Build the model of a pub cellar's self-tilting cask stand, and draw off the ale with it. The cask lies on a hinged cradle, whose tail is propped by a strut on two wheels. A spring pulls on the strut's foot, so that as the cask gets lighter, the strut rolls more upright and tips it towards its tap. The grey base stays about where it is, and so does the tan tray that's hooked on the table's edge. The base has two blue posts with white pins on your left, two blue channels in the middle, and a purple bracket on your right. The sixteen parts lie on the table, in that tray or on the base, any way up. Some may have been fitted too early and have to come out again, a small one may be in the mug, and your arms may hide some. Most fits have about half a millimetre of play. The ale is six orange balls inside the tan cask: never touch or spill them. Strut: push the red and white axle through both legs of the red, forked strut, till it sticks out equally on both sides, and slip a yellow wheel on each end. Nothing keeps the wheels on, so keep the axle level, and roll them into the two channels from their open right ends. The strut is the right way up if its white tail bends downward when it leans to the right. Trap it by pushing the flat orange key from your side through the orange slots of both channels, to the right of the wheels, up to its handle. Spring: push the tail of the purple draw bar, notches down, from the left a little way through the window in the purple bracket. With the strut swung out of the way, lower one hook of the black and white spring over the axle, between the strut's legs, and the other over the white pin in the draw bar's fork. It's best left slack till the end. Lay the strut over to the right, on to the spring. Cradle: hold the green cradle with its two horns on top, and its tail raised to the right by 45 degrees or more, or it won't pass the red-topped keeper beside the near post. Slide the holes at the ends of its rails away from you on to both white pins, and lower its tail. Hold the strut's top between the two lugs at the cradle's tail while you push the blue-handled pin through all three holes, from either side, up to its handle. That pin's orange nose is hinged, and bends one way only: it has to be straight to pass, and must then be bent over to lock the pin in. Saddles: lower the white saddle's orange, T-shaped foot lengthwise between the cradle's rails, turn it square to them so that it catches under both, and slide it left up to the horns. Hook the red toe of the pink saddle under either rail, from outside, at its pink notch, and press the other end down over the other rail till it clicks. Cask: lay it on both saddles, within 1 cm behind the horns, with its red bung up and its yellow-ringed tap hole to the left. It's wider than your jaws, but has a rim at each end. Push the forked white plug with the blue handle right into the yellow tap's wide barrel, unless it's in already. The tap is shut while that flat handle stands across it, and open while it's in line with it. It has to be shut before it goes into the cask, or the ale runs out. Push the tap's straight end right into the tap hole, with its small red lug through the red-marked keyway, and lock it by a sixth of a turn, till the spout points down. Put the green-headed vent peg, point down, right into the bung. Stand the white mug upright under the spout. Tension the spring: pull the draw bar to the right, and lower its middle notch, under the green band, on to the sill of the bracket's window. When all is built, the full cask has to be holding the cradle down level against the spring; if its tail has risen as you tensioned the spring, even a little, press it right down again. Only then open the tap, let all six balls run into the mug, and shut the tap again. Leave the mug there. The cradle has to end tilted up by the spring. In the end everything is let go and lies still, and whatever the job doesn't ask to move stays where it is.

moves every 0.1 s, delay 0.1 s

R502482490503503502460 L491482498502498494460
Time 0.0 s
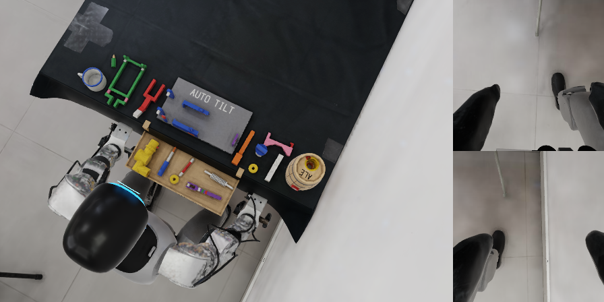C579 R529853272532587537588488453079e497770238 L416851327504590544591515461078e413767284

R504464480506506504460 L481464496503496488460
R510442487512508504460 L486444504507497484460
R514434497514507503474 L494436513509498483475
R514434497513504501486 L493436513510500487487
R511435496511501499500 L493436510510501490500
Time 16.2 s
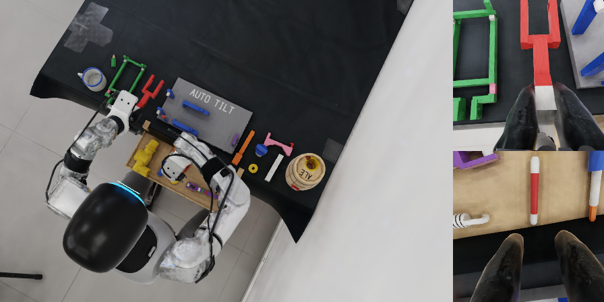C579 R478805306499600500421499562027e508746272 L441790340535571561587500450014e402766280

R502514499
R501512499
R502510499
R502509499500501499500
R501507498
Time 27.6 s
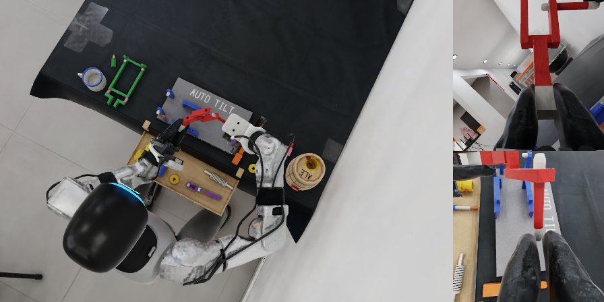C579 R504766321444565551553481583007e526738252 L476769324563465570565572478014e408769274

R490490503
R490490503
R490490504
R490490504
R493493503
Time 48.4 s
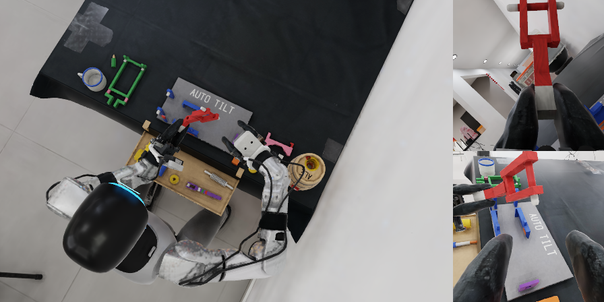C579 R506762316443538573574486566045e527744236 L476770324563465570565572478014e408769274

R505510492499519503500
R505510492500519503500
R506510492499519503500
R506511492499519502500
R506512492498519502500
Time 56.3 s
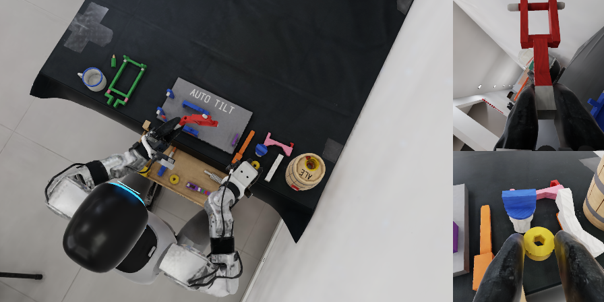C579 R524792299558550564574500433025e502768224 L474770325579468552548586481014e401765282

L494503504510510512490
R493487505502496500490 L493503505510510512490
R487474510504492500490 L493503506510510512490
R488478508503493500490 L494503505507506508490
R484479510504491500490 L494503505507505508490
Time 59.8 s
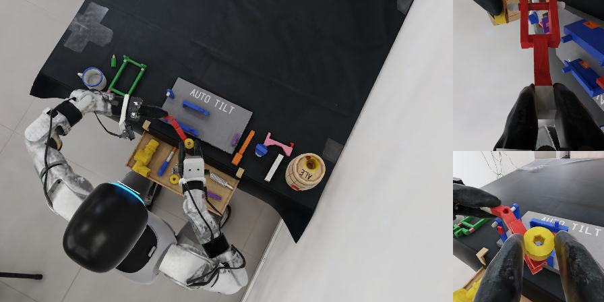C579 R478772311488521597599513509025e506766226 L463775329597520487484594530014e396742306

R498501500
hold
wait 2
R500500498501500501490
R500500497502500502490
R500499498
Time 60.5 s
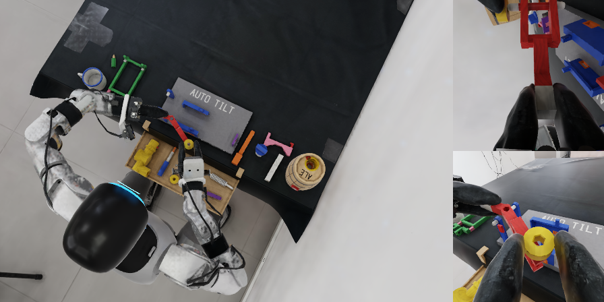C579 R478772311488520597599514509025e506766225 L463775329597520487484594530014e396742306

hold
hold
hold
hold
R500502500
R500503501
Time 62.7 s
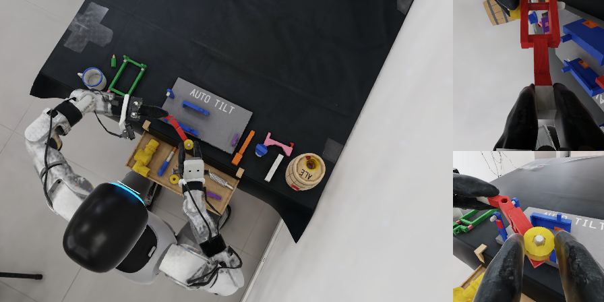C579 R478776312488520597598515509025e504767225 L463775329597521487484594530014e396742306

R500500500501500500514
R500500500501500500512
R500500500501500500510
hold
hold
hold
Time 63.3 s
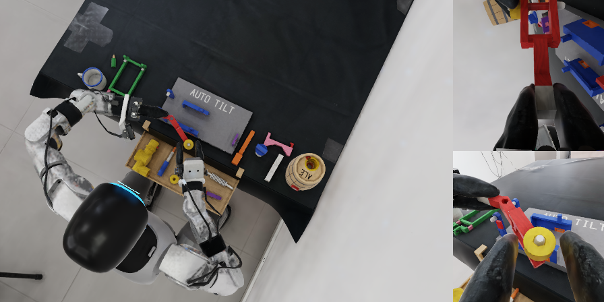C579 R478776312488519597598514510036e504766224 L463775329597520487484594530014e396742306

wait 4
R501493488
R502487477
R499492474497496498510
R496501478494492496510
R492515483491489494506
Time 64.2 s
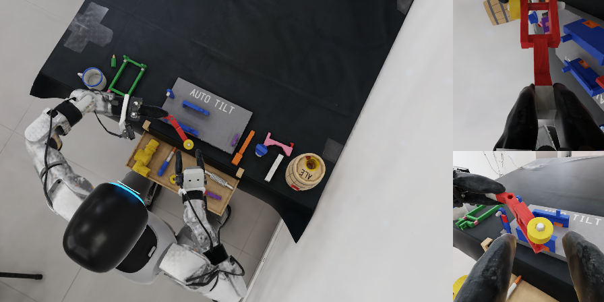C579 R478775304485522596598512513044e507763219 L463775329597520487484594530014e396742306

R490523485489488494500
R488527487487487494500
R489530486486487493500
R489531486485487492500
R490532485485488492500
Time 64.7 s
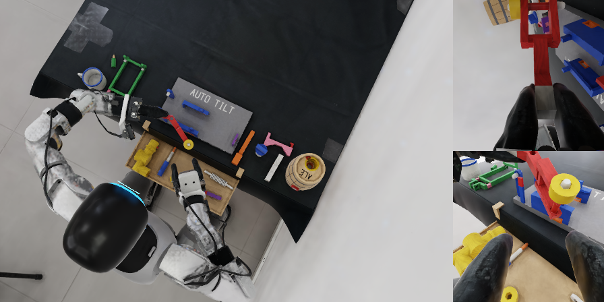C579 R473785298471540587595505530045e511760220 L463775329597520487484594530014e396742306

R490532485485488492500
R491532484485488492500
R494522488490492494500
R495520489490494495500
R495518490491494495500
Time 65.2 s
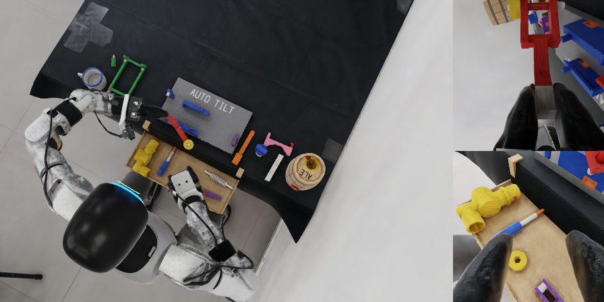C579 R469795293464556575590501543045e513760223 L463775329597520487484594530014e396742306

R495519491491493495500
R496514492493496497500
R497512494494497497500
R498510495495497497500
R498510495495497497500
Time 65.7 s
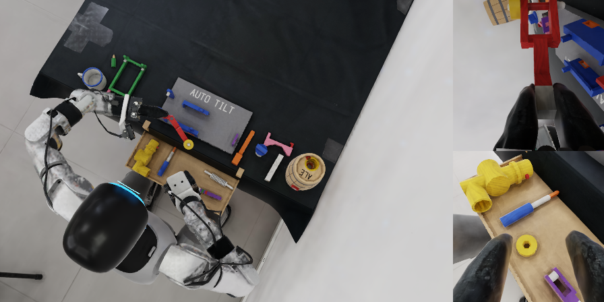C579 R467801291462565567587500549045e513761226 L463775329597520487484594530014e396742306

R499509495495497497500
R498508496495497498500
R499508496495497498500
R498508495495498498500
R499507496496498498500
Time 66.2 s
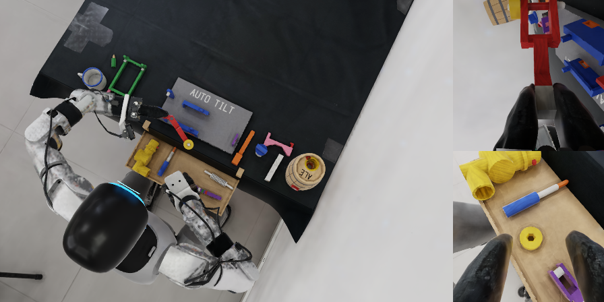C579 R467804289462569561585499553045e513762228 L463775329597520487484594530014e396742306

R499504497
R501503498
hold
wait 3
R498506503
R497511505
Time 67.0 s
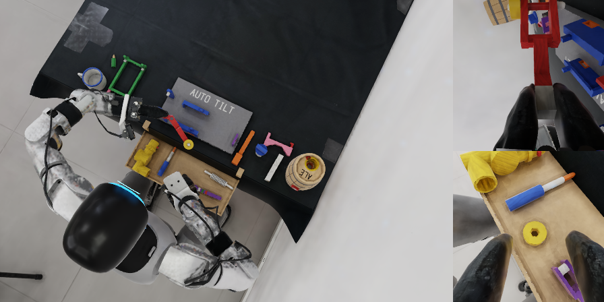C579 R466805289463571559584500554045e512762229 L463775329597520487484594530014e396742306

R497513506
R497510506
R498509505
R499505504
R499505503
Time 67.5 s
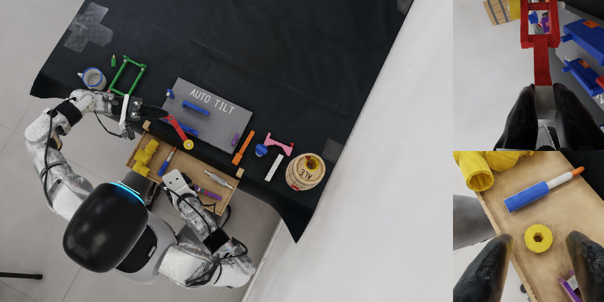C579 R464810291462572558584501554045e510764231 L463775329597520487484594530014e396742306

R499504504
R498506504
R498506504
R499505503501500500500
R500502502501500500460
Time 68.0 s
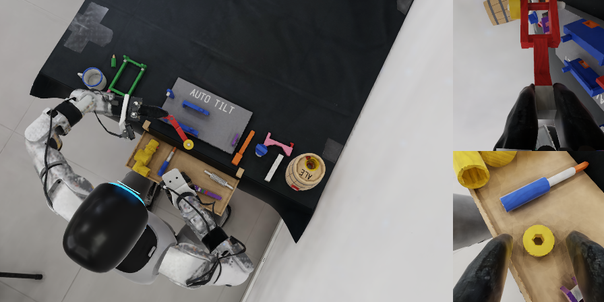C579 R464812291462572559585501553045e509765232 L463775329597520487484594530014e396742306

R500500502501500500460
R499500501500500500468
R499500501500500500475
R500500501500500500475
R501500501500500499475
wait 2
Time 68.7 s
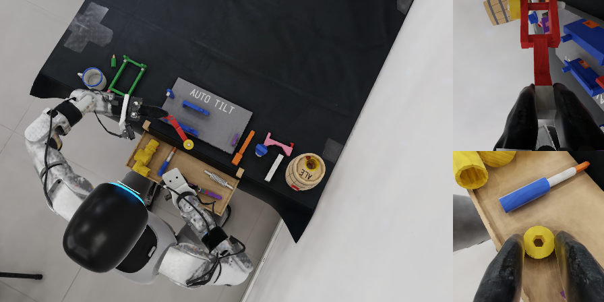C579 R464812292462572559584501554026e509765232 L463775329597520487484594530014e396742306

hold
hold
R500495500
R500489500
R499477500
R498468501
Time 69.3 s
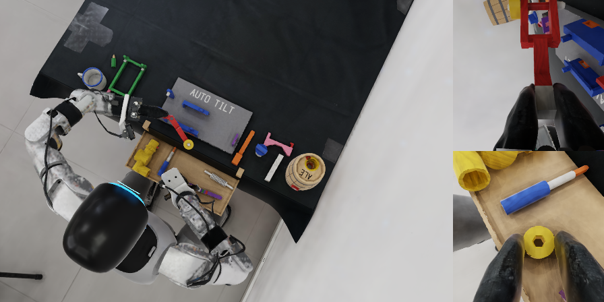C579 R464809292463572559584500554026e509765232 L463775329597520487484594530014e396742306

R498477500
R498488499
R499497499
R499498500
R499498500
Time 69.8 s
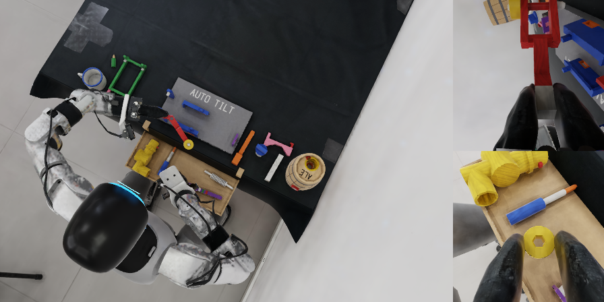C579 R464804292462572559584500554025e510764233 L463775329597520487484594530014e396742306

R499498500
R499498500
hold
hold
hold
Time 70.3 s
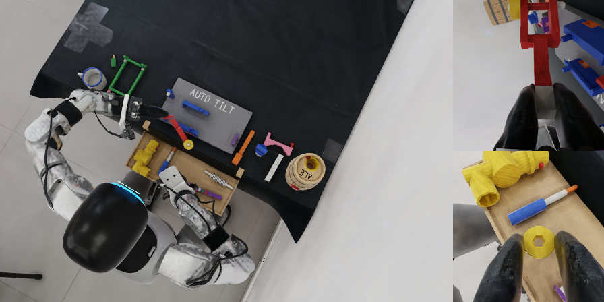C579 R464804292462571559584501554025e511763231 L463775329597520487484594530014e395741306

R506490502506501504490 L492495496493499498490
R513481505512501507490 L485490493487497496490
R517474507517501510490 L485487491483496494490
R515470510519501511490 L491486491482496492490
R516469510520501511490 L496487491482496492490
R518470510519501510490 L496489491481495493490
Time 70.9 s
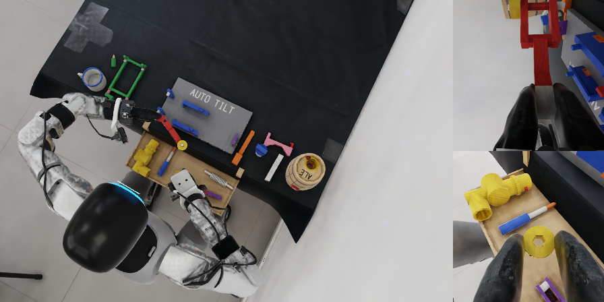C579 R470794294455553572585502552025e515758224 L459771326599510489491599508014e392740303

R519471509519501509490 L498491491481495494490
R519471509519501509490 L499492491481496494490
R520472508519501509490 L501492492482496494490
R521472507519501509490 L501493491482496494490
R522473506518502509490 L502494490481496494490
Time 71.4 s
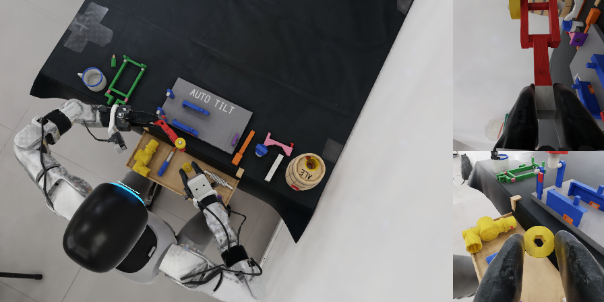C579 R477782297450524583586501552025e516755219 L459767322600498495501598482014e390741301

R522473506518502510490 L503495490480496494490
R522473506517502510490 L505495490480496493490
R522473505517502510490 L506496490480496493490
R523474505517502510490 L507496490480496494490
R523474505517502510490 L507497490480496494490
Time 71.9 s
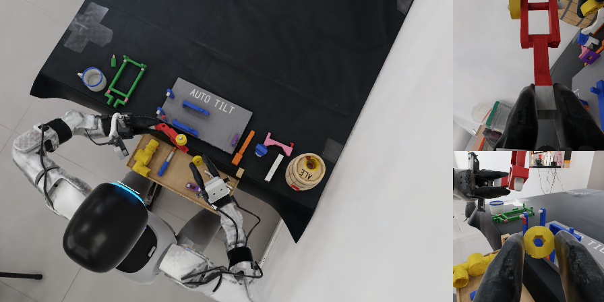C579 R485770300449494586586502551025e515756219 L461764319599488503512589457014e389743298

R523474505517502510490 L508497489480496494490
R523474505517502509490 L508498489480496494490
R523474505517503510490 L510499489481496494490
R524475505516503510490 L511499489480496494490
R524475504516502510490 L512500489480496494490
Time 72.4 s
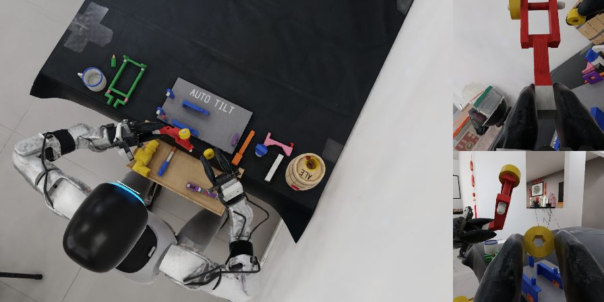C579 R493758302454464581587503550025e512761223 L465762316597480514525573436014e388746296

R524475504516502509490 L512500489480497495490
R524475504517503510490 L513501488480497495490
R523476504516503510490 L514501488480497495490
R523476504516503510490 L516502487480497494490
R523476504516502510490 L516502487480497494490
